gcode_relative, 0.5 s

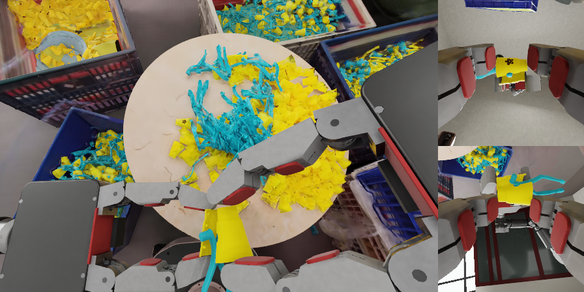R 368 -19 446, -23 75 -62, -97 -10 23, 50. L 362 -4 373, -4 -99 17, 100 -4 0, 51. Camera 393 9 668, 27 -10 -96, -7 -99 9

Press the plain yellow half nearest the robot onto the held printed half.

T1 G91 G1 X1.3 Y5.2 Z-17.2 A4.8 B3.3 C-2.7 S50.1
T2 G91 G1 X0.0 Y0.0 Z0.0 A0.0 B0.0 C0.0 S50.8
